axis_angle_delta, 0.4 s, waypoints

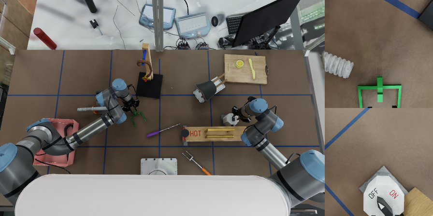R 388 -527 178, -1 1 -100, -67 -74 0, 30. L 460 182 90, -30 -16 -94, 46 -89 0, 31. Camera 146 -32 1460, 23 0 -97, -1 -100 0

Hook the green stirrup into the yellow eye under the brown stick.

right position: 0.0 0.0 0.0; rotation: 0.72 -0.68 0.13 0.1; gripper: 3.0
left position: -1.3 -0.5 -4.3; rotation: 0.45 0.62 0.64 0.3; gripper: 3.1
